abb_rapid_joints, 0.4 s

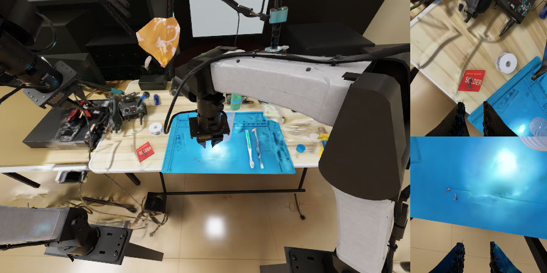R joints 49 120 107 -74 -1 36, 271 8 111, 2 5 -100, 23 -97 -5, 23. L joints 7 78 87 -79 2 -51, 281 340 248, 34 2 -94, 79 -54 28, 18. Camera -23 -31 511, 62 10 -78, 10 -99 -5
T_ROB_R: MoveAbsJ [48.9,119.9,107.4,-74.0,-0.6,35.6], vmax, fine, tool0;
T_ROB_R: g_MoveTo 23.0;
T_ROB_L: MoveAbsJ [6.8,78.0,87.0,-78.7,1.5,-51.2], vmax, fine, tool0;
T_ROB_L: g_MoveTo 17.6;

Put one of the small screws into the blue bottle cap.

T_ROB_R: MoveAbsJ [51.7,127.5,110.2,-71.5,0.2,37.3], vmax, fine, tool0;
T_ROB_R: g_MoveTo 23.6;
T_ROB_L: MoveAbsJ [10.2,76.3,95.4,-82.5,4.7,-50.1], vmax, fine, tool0;
